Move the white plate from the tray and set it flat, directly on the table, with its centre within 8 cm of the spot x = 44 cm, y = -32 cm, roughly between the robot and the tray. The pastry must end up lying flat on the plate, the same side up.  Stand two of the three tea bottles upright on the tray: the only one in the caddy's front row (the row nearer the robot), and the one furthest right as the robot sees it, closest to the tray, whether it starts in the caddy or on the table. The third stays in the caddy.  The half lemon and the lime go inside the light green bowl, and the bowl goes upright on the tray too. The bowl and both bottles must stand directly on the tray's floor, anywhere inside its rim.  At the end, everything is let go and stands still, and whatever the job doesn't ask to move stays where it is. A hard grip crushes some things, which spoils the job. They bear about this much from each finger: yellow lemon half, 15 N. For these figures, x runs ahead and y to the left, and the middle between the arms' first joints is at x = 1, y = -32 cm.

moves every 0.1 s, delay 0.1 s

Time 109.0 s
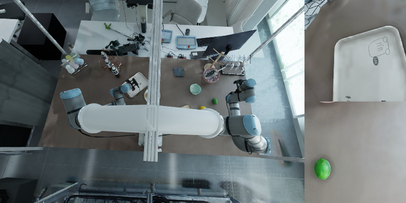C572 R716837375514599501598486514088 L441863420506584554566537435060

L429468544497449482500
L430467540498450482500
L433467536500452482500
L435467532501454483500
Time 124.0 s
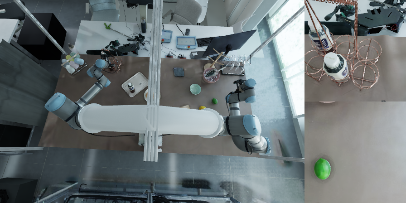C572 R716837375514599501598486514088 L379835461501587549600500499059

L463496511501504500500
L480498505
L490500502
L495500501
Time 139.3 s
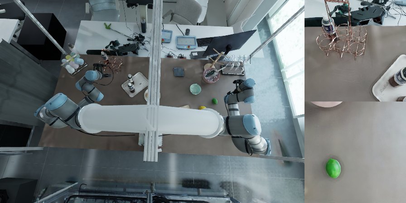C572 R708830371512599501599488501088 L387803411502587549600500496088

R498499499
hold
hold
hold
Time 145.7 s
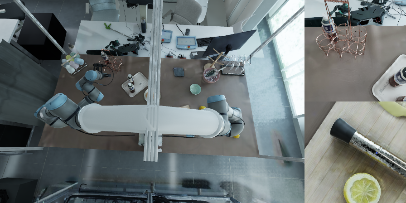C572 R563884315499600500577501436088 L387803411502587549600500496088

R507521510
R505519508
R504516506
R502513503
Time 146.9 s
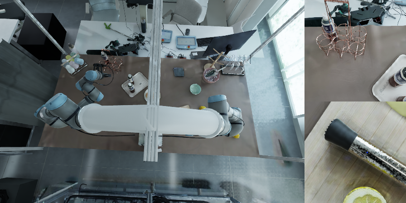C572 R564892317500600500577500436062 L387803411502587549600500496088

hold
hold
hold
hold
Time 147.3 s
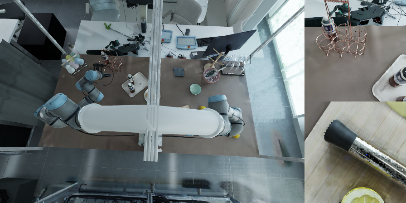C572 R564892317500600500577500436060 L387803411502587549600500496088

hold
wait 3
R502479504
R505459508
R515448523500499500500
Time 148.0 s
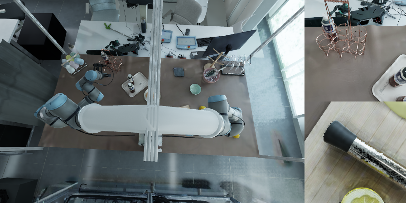C572 R565890318500600500577500436060 L387803411502587549600500496088

R525444537500498500500
R533445549
R538447557500497500500
R541448561500497500500
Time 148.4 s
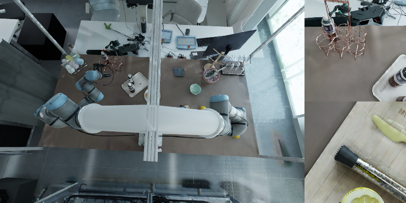C572 R570878325500600500577500437060 L387803411502587549600500496088

R542449563500497500500
R543449563500497500500
R543449563
R532461548
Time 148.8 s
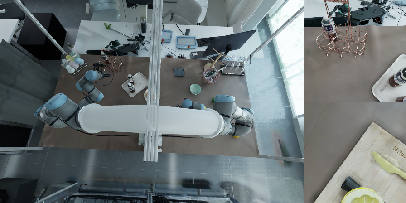C572 R582864342500600500579500439060 L387803411502587549600500496088

R522473532
R512485518
R506492509
R503496504
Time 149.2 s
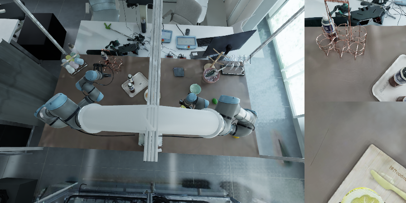C572 R588858349500600500580500440060 L387803411502587549600500496088

R501498502
hold
hold
hold
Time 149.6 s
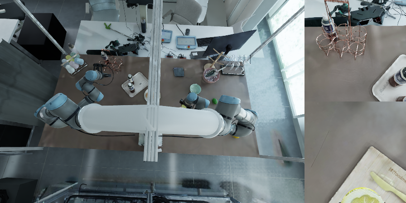C572 R588857350500600500580500440060 L387803411502587549600500496088

hold
R502505507
R512515527500499499500
R527529556500499498500
R547540589
R566544616
R558534597
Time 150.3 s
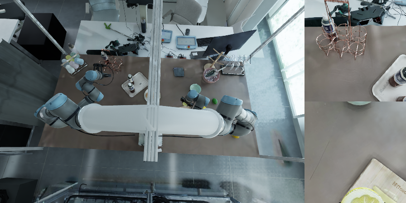C572 R596865364501600500580499440060 L387803411502587549600500496088

R570528606
R577520606
R562513584
R563508579500500502500
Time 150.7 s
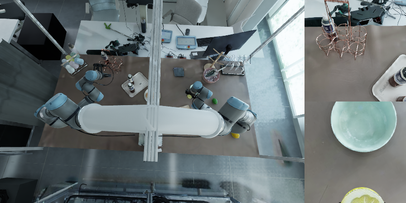C572 R613872389502600500580499440060 L387803411502587549600500496088

R551504561
R537502543
R524501527
R513500515
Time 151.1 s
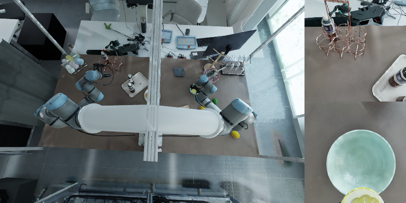C572 R625872402500600500580500440060 L387803411502587549600500496088

R507500507
R503500503
hold
R498500498
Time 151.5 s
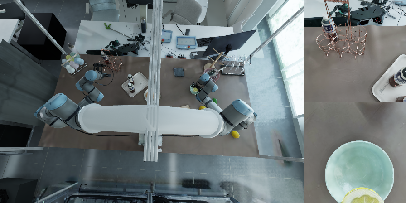C572 R627872404500600500580500440060 L387803411502587549600500496088

R498500497
R497500497
R497500497
R498501497
R500501498
hold
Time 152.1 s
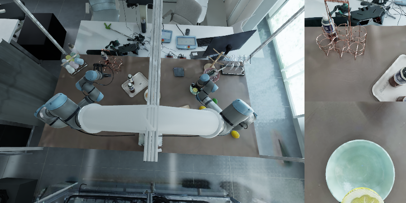C572 R627872404500600500580500440060 L387803411502587549600500496088

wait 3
R502505504
R503509508
R504514511
R504516514
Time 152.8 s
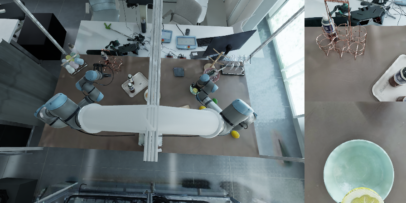C572 R627874404500600500580500440060 L387803411502587549600500496088

R504518515
R504516514
R503518511
R502519508
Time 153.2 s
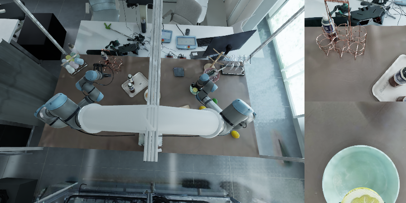C572 R629878407500600500580500440060 L387803411502587549600500496088

R501521505
R500523503
R500524503
R499522502
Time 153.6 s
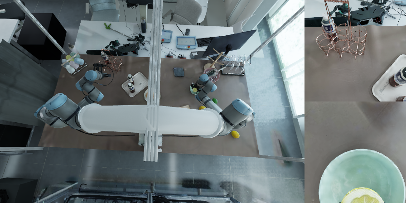C572 R629883408500600500580500440060 L387803411502587549600500496088

R499519502
R499516502
R499512501
R499510501
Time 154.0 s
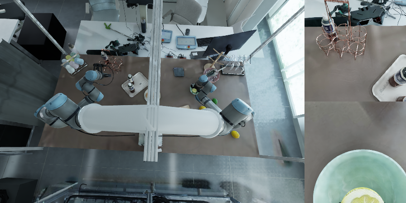C572 R629888408500600500580500440060 L387803411502587549600500496088

R499508501
R499506501
R498504501500500500507
R498502501500500500507
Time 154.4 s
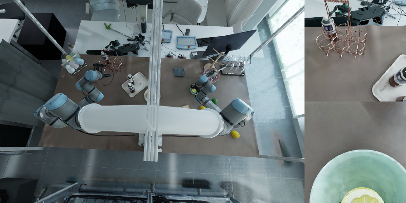C572 R629890409500600500580500440060 L387803411502587549600500496088

R498501501500500500507
R499501501500500500507
hold
hold
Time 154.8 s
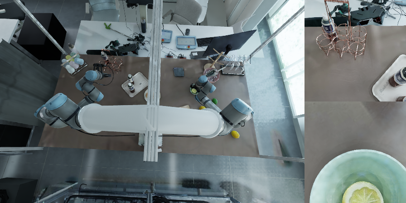C572 R629890409500600500580500440067 L387803411502587549600500496088

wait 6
R500483500
R500467500
R505454496500498500514
R512447492500495500514
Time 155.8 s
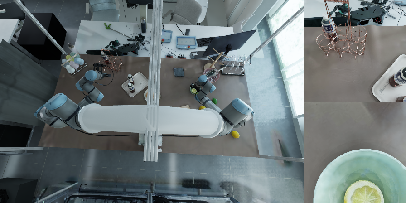C572 R629886409500600500580500440067 L387803411502587549600500496088

R523449485500490500514
R532453478500485500514
R528466481500487500505
R521477486500491500500
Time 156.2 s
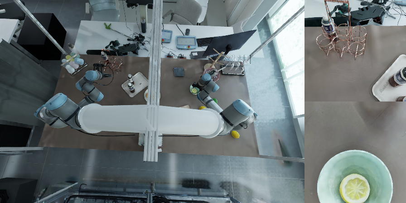C572 R634874405500600500585500448081 L387803411502587549600500496088

R513487492500495500500
R507493496
R504496498
R502498499
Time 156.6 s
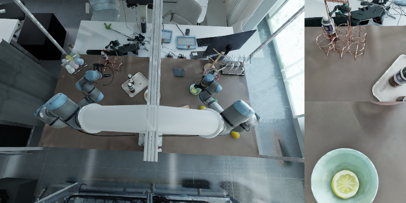C572 R637871403500600500587500452081 L387803411502587549600500496088

R501499499
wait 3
R512503495500499500500
R544511480500496500500
R586519456500491500500
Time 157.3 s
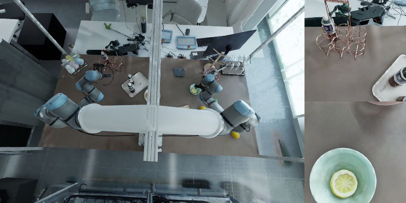C572 R639871402500600500588500452081 L387803411502587549600500496088

R625524428500487500500
R609520435500489500500
R619517418500487500500
R585511438500491500500
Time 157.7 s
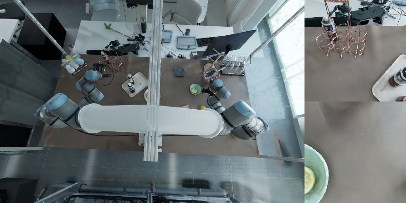C572 R664876386500600500592500460081 L387803411502587549600500496088

R586508430500490500500
R571505438500492500500
R552503453500494500500
R534502468500496500500
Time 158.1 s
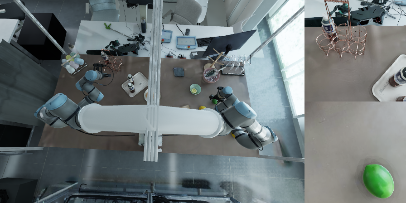C572 R683878370500600500595500467081 L387803411502587549600500496088

R518501482
R509501491
R504501496
R502501498
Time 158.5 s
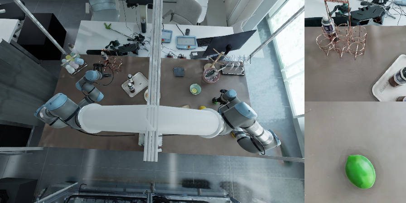C572 R687878366500600500595500469081 L387803411502587549600500496088

hold
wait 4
R500502506
R501504512
R502505517
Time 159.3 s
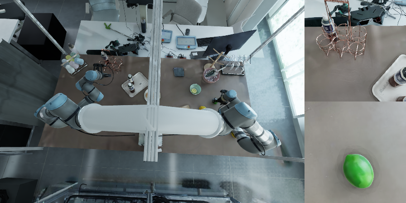C572 R688879366500600500595500469081 L387803411502587549600500496088

R503506521
R503507522
R503507523
R503508524
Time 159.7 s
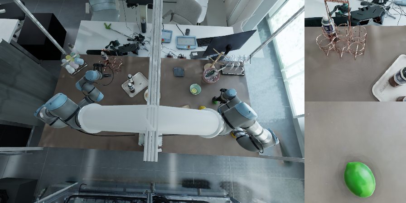C572 R688880371500600500595500469081 L387803411502587549600500496088

R503506520
R502510515
R501514510
R501518507
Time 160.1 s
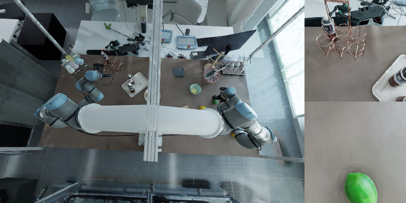C572 R689882375500600500595500469081 L387803411502587549600500496088

R500521505
R500523504
R499524504
R499524504
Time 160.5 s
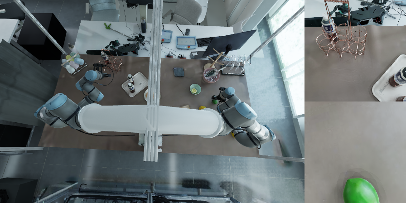C572 R690887376500600500595500469081 L387803411502587549600500496088

R499519503
R499515502
R499512502
R499510501
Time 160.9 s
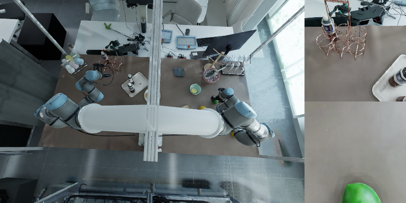C572 R690892376500600500595500469081 L387803411502587549600500496088

R499509501
R499507501
R499506501
R499504501500500500460
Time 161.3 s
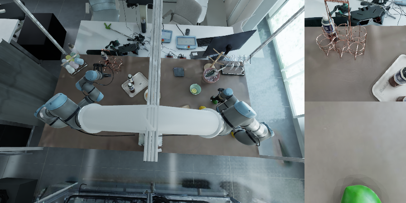C572 R690894376500600500595500469081 L387803411502587549600500496088

R499502501500500500460
R499501501500500500460
hold
R499500501500500500460
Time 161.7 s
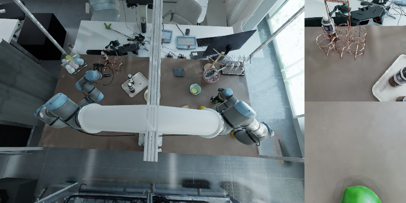C572 R690895376500600500595500469056 L387803411502587549600500496088

R499500501500500500470
R500500501500500500470
R500500500500500500470
hold
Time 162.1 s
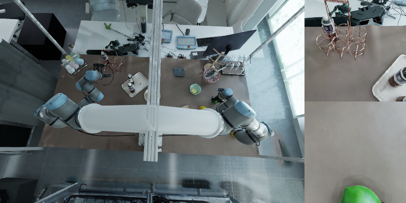C572 R689895377500600500595500469056 L387803411502587549600500496088

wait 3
R500482500
R500463500
R496447502500502500490
R492437503500504500490
R478439508500510500490
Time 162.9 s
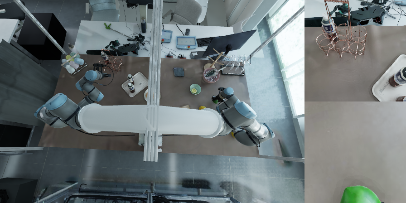C572 R689886377500600500595500468056 L387803411502587549600500496088

R465444513500515500490
R468460511500514501490
R476473509500510501490
R485485506501506501490
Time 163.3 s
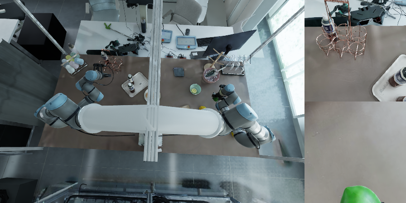C572 R682874380500600500591500459056 L387803411502587549600500496088

R492492504501503500490
R495496502
R497497502
R498498501
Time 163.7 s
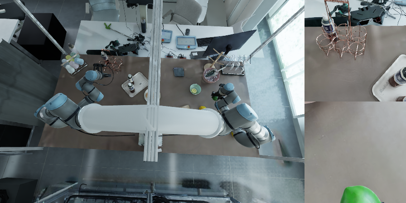C572 R681872381500600500590500456056 L387803411502587549600500496088

hold
hold
hold
hold
